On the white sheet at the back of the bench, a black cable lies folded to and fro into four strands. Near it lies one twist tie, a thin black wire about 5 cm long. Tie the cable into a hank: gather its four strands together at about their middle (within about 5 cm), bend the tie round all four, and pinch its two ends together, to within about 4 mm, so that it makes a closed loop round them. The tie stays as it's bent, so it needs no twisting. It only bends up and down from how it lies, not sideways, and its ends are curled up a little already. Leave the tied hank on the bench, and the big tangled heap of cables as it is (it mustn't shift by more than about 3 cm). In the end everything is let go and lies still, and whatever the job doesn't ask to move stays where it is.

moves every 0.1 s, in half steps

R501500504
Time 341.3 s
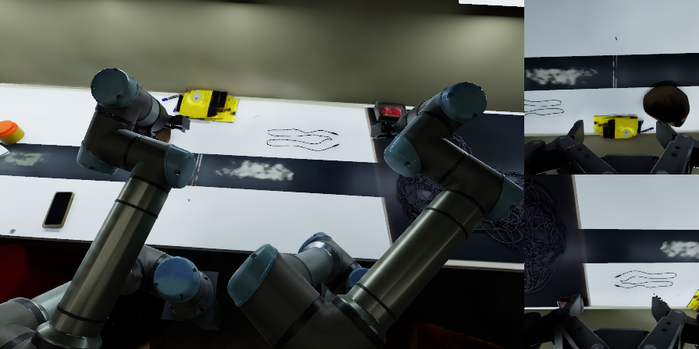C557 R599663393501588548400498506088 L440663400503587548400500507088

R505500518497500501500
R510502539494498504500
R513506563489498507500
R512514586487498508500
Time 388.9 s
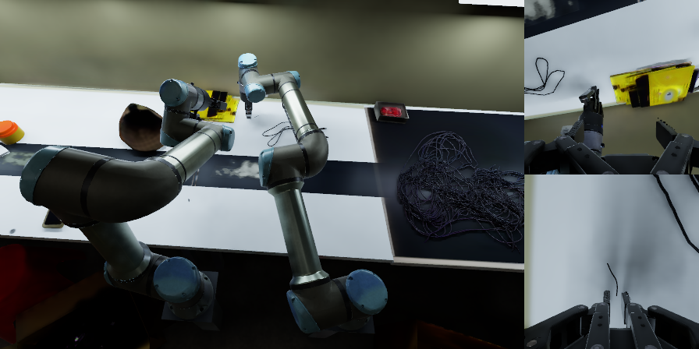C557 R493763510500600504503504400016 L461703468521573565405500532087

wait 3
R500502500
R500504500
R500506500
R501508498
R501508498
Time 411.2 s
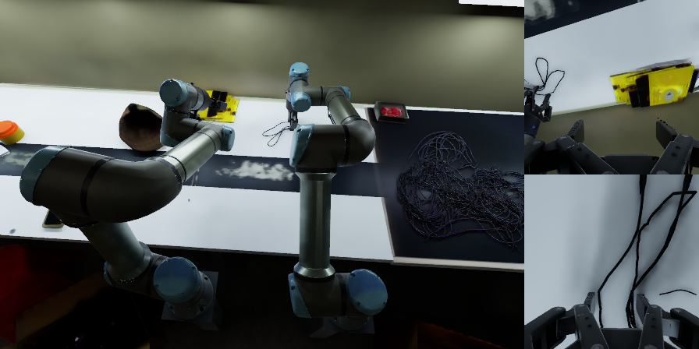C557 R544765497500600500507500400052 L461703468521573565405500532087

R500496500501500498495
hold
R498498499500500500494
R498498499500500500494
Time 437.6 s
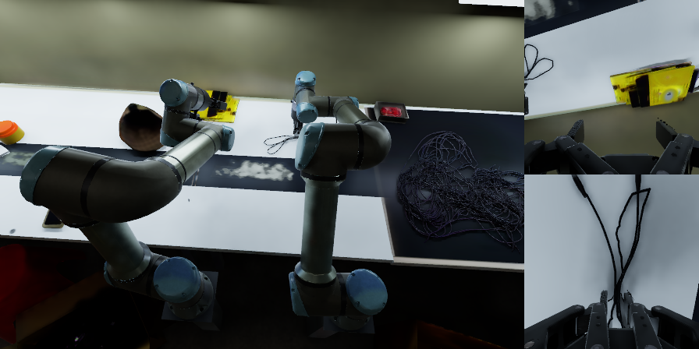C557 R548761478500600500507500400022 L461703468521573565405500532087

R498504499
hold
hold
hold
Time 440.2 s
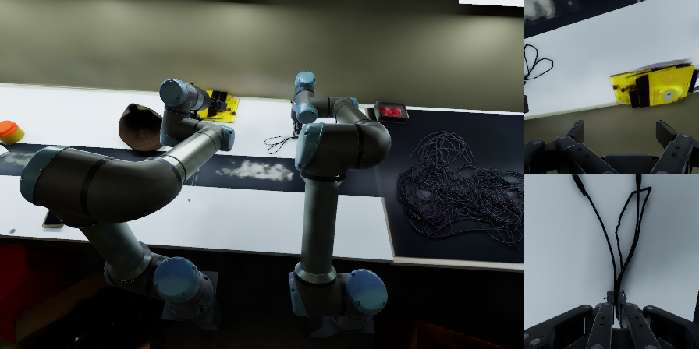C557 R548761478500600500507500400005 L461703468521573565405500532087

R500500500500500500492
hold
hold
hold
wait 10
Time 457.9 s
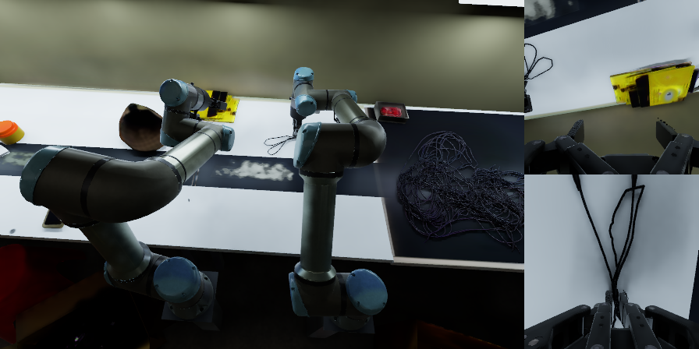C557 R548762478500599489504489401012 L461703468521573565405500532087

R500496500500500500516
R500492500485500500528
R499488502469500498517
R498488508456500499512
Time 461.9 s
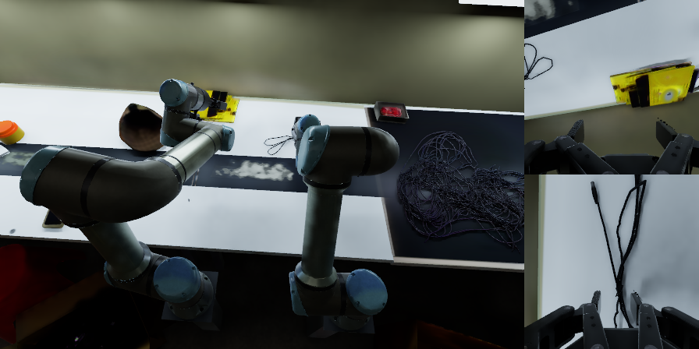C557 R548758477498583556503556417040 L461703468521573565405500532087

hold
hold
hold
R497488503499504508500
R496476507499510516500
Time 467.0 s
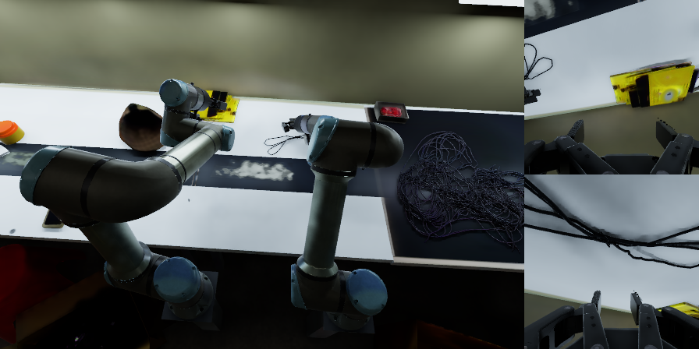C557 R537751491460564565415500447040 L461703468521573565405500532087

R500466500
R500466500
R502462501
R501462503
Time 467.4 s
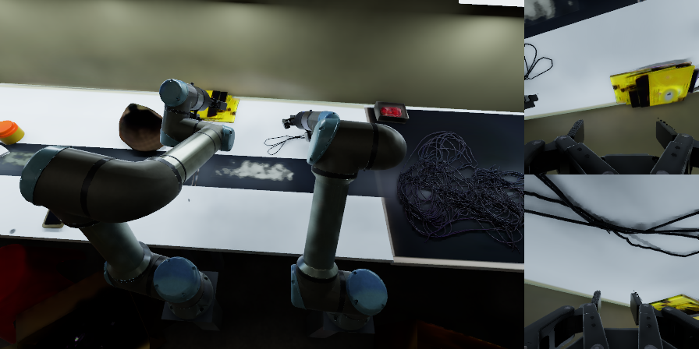C557 R537746490460564565415500447040 L461703468521573565405500532087

R499462502
R501460503
R499464502
R501476503
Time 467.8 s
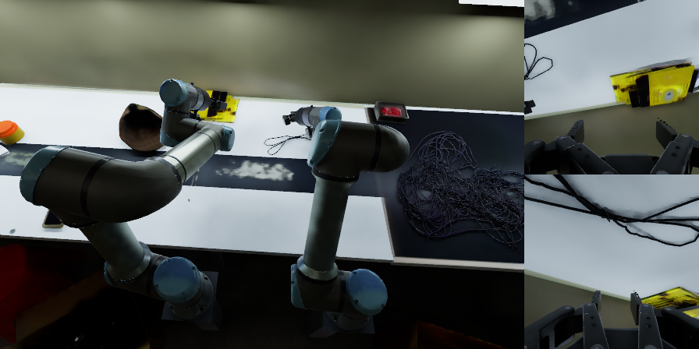C557 R537740490460564565415500447040 L461703468521573565405500532087

R501488503
R501492503
R499492502
R499492502
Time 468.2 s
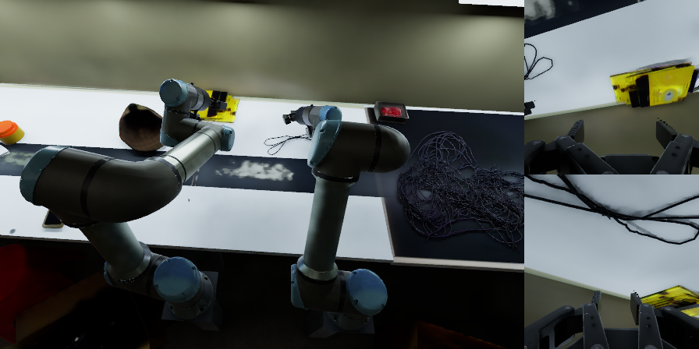C557 R537740491460564565415500447040 L461703468521573565405500532087

R500496500
hold
hold
hold
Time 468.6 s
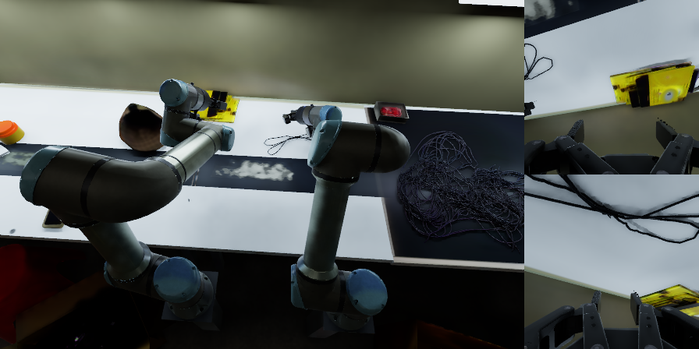C557 R537739491460564565415500447040 L461703468521573565405500532087

hold
hold
hold
hold
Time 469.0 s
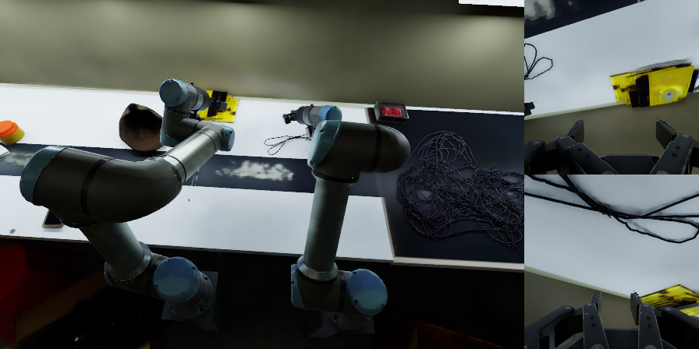C557 R537739491460564565415500447040 L461703468521573565405500532087

hold
hold
hold
hold
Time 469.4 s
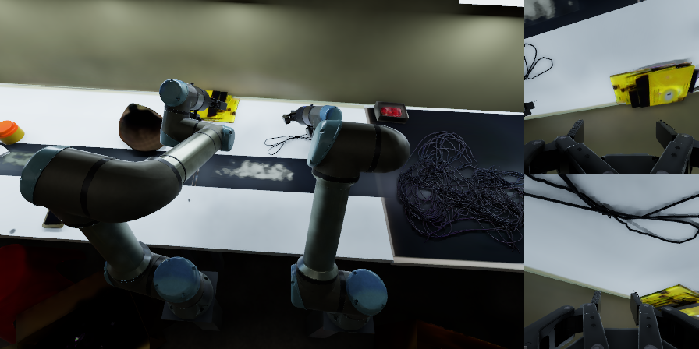C557 R537739491460564565415500447040 L461703468521573565405500532087

done
